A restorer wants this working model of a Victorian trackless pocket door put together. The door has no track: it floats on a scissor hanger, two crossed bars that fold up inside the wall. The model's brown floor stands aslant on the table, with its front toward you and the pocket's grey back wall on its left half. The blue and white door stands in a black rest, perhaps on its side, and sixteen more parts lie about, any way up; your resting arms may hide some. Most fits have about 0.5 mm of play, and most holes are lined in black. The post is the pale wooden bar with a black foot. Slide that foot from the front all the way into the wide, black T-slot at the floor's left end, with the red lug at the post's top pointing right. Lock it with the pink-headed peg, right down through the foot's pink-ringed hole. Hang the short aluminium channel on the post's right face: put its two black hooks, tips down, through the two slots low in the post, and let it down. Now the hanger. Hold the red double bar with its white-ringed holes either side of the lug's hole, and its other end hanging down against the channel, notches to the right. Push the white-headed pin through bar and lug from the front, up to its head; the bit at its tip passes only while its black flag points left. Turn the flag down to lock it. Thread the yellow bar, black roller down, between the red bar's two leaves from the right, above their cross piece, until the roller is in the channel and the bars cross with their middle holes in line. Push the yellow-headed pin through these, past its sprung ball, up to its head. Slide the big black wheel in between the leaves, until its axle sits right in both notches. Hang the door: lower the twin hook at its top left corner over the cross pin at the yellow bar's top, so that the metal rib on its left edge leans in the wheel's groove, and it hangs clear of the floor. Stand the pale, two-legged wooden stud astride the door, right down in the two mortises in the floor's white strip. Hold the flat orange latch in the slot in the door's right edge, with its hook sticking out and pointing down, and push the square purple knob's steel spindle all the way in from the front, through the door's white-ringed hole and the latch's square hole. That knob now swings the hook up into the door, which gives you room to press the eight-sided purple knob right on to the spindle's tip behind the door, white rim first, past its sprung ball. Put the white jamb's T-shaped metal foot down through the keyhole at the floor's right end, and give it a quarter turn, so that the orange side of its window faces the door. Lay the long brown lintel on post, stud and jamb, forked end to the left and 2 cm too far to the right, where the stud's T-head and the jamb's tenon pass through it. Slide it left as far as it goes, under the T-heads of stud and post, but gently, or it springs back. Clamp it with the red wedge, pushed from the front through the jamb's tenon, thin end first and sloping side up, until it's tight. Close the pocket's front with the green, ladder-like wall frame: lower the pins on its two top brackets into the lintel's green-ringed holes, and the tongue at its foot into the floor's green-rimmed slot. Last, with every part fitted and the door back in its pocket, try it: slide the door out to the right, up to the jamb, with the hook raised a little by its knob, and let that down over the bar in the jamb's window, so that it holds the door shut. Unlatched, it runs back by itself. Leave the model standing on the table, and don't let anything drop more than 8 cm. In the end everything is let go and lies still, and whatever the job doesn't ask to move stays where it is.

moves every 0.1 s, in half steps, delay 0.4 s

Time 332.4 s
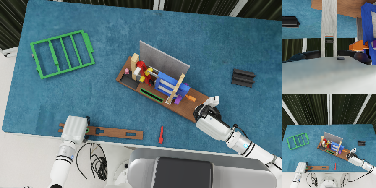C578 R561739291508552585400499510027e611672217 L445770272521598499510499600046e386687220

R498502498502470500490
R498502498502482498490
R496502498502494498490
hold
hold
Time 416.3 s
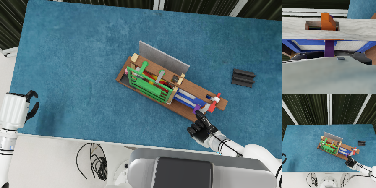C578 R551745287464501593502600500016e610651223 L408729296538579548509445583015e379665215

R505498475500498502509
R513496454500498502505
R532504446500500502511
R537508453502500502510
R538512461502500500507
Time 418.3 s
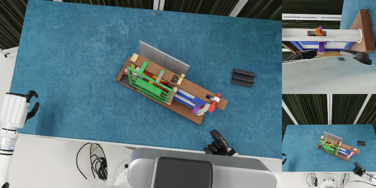C578 R567750268465502594502600498044e615649203 L408729296538579548509445583015e379665215

R494496501
R494496501
R492496503
R492496503
R492496503
R494498501
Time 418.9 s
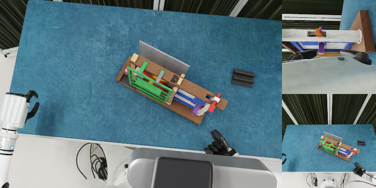C578 R568750268465502594503600498044e615649203 L408729296538579548509445583015e379665215

R494498501
R496498500
R494498501
R494498501
R496498500
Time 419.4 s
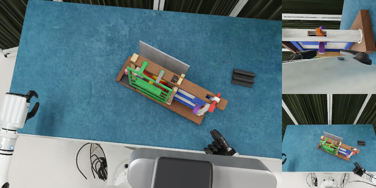C578 R567750268465502594503600499044e615649203 L408729296538579548509445583015e379665215

R496498500
R496498502
R496498502
R496498502
hold
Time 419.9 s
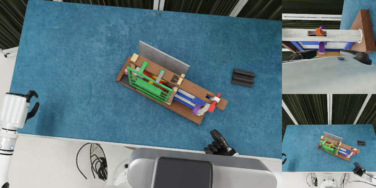C578 R567750268465502594503600499044e615649203 L408729296538579548509445583015e379665215

done
